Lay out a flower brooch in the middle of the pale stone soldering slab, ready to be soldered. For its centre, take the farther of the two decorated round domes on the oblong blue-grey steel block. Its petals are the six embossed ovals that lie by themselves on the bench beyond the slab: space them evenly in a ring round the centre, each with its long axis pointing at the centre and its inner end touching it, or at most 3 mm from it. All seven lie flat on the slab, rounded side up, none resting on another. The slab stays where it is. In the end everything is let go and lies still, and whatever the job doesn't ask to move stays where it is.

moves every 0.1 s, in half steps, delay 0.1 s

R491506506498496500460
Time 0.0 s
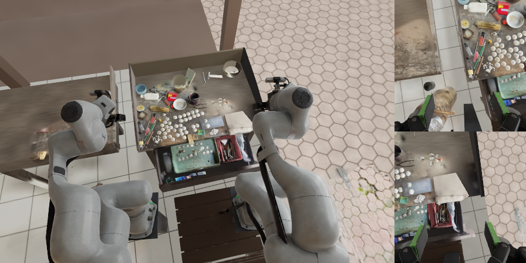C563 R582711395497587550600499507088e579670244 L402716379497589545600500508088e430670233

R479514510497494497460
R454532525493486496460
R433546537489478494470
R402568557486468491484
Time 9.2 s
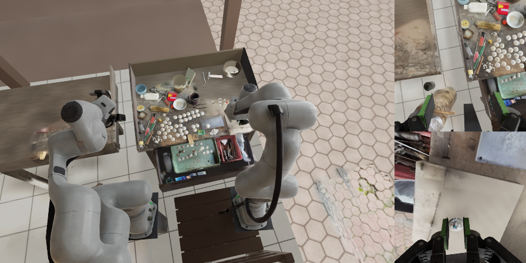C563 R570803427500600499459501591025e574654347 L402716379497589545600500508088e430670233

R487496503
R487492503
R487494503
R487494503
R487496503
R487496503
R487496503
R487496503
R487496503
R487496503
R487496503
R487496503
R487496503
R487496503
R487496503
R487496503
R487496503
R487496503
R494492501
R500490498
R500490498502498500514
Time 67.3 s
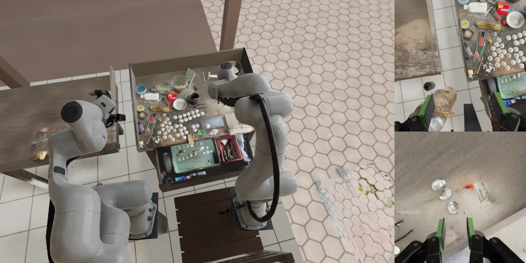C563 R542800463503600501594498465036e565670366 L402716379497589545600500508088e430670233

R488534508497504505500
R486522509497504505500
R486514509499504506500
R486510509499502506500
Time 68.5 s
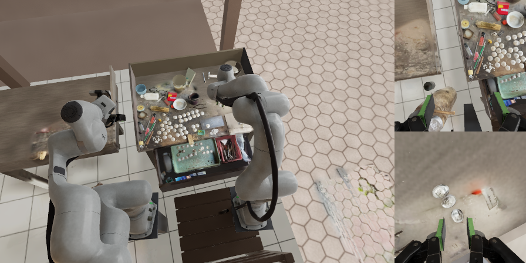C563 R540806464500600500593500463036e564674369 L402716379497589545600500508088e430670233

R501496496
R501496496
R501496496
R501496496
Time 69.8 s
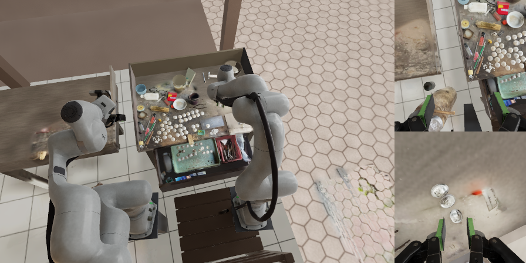C563 R541807464500600498594499466036e564675370 L402716379497589545600500508088e430670233

R502514502
R501512504
R501512504
R502512502
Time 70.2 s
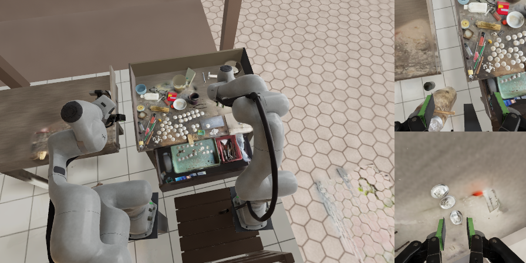C563 R540808464500600499594500466036e564675370 L402716379497589545600500508088e430670233

R502508500
R504504501
hold
R504498501
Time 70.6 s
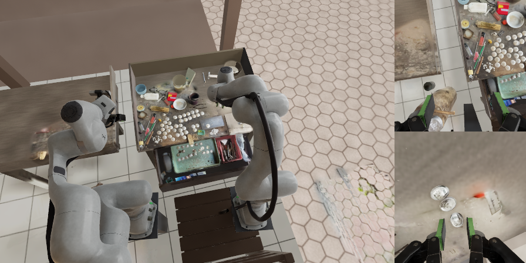C563 R540809464500600500594500466036e564675370 L402716379497589545600500508088e430670233

hold
hold
hold
hold
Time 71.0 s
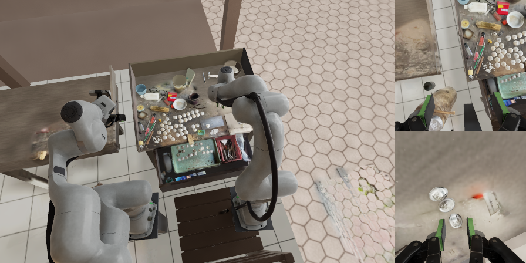C563 R541809464500600500594500466036e565675370 L402716379497589545600500508088e430670233

hold
R498500500498500500464
R498500500498500500464
R500500500498500500466
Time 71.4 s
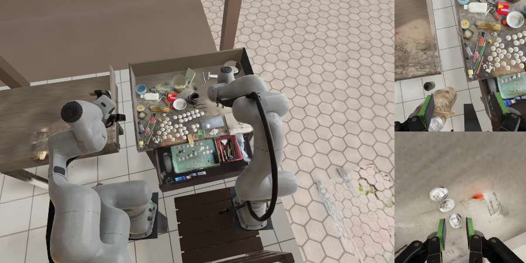C563 R541809464500600500594500467027e565675370 L402716379497589545600500508088e430670233

R502502498498502500481
R502502498498502500481
R500500498498502500481
R498476498
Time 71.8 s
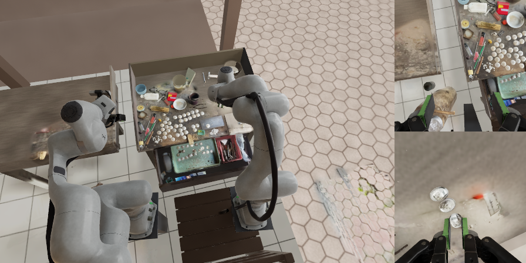C563 R541809464500600500594500467019e565675370 L402716379497589545600500508088e430670233

R498450498
R498430500
R500416498
R508426483
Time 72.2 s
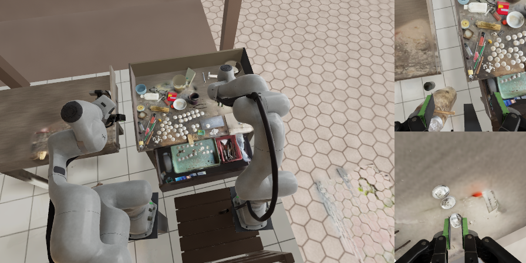C563 R541805465500600499594500467019e565674369 L402716379497589545600500508088e430670233

R515442466500504500490
R535464430500508500490
R553480395500512502490
R570484364502516502490
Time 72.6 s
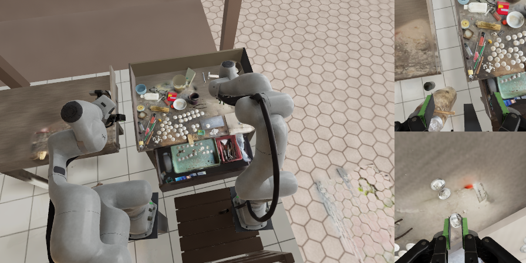C563 R544798461501600499594499466019e567668365 L402716379497589545600500508088e430670233

R580482345502520502490
R585478332503522503490
R586474328503524503490
R577472340505524503490
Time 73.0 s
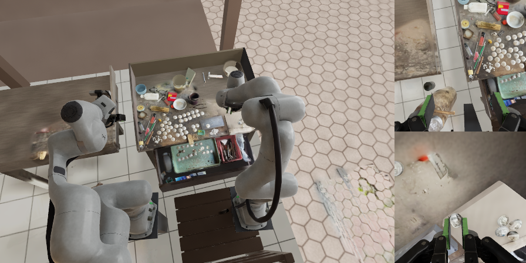C563 R556800442502600498592498461019e571659355 L402716379497589545600500508088e430670233

R569472357505522503490
R550478392505518503490
R535484420505516503490
R518494453505512505490
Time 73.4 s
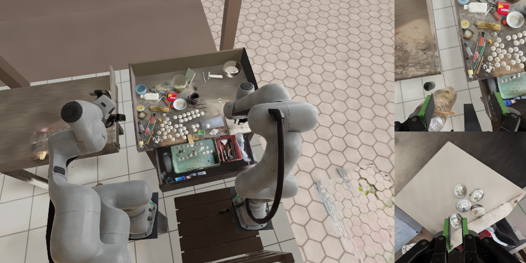C563 R566799423502600497589497454019e573652343 L402716379497589545600500508088e430670233

R507502477505510505490
R502508490505508505490
R502512498505508503490
R502514500505508503490
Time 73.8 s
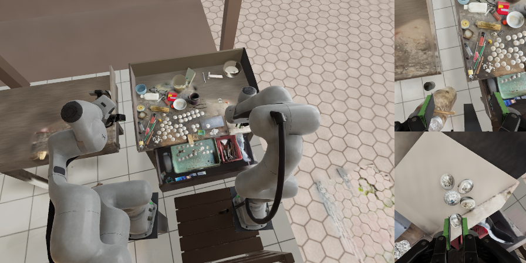C563 R567800419502600498588498453019e574650341 L402716379497589545600500508088e430670233

R502516502503508503490
R502514502503508503490
R503510505503508503490
R503506505503508503490
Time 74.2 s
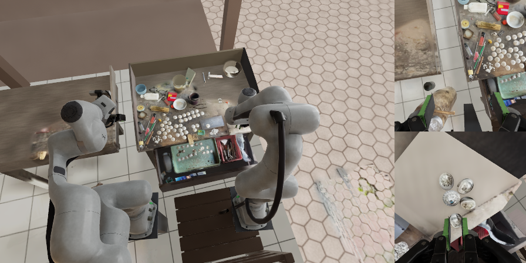C563 R567802418501600498588498453019e574651341 L402716379497589545600500508088e430670233

R503502505503508503490
R503502505503508503490
R503502505503508503490
R502502502503506503490
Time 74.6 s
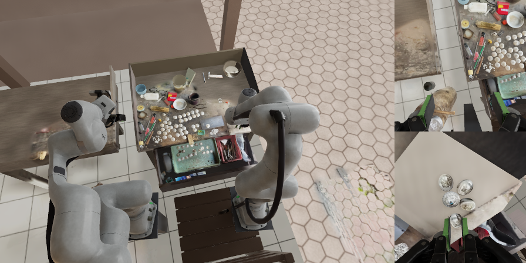C563 R568802418501600499588499452019e574651342 L402716379497589545600500508088e430670233

hold
R496502499
R494500499
hold
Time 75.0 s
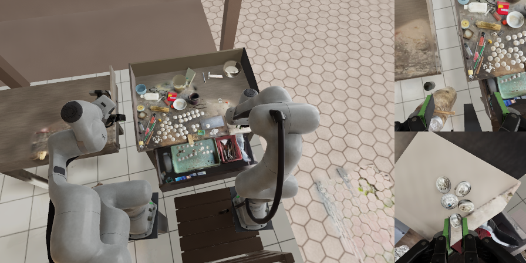C563 R568802419500600500586500449019e574651342 L402716379497589545600500508088e430670233

hold
hold
hold
hold
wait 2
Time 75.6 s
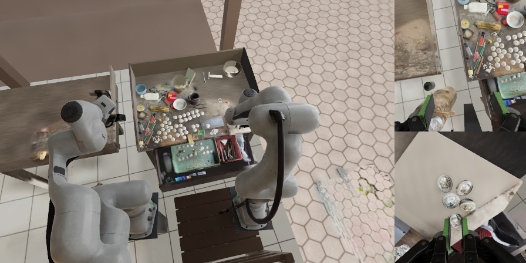C563 R568802419500600500586500450019e573651342 L402716379497589545600500508088e430670233

R502502502e501502504
R503506507e500504510
R503510507e499506512
R503510507e499506512
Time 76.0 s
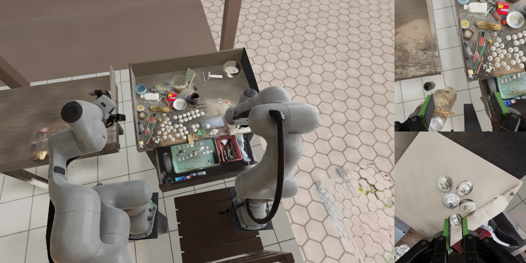C563 R568802419500600500587500450019e573651342 L402716379497589545600500508088e430670233

R501508506
R499506506
R499504506
R496504507
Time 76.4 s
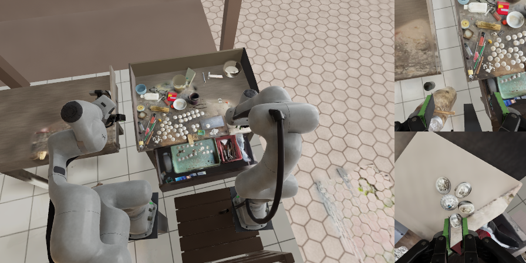C563 R568803419500600500587500450019e573651343 L402716379497589545600500508088e430670233

R498504508
R498502508
R499502506
R499502504
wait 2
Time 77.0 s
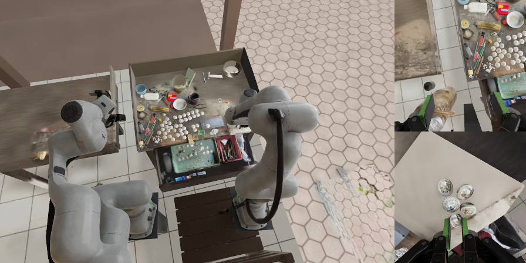C563 R568804420500600500587500450019e573652343 L402716379497589545600500508088e430670233

hold
hold
hold
R500498498498502500517
R500498498498502500517
